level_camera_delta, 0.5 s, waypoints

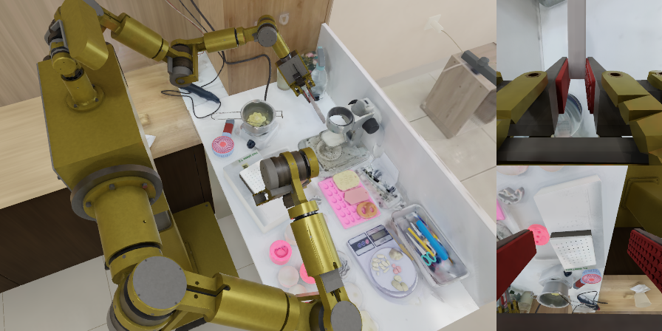R 79 960 510, -12 95 29, -93 0 -38, 82. L 242 1095 1018, 52 84 -17, -84 47 -28, 14. Camera 1178, 0 84 54, 100 0 0

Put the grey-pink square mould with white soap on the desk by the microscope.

R500500500500500500501 L451548482500500500526
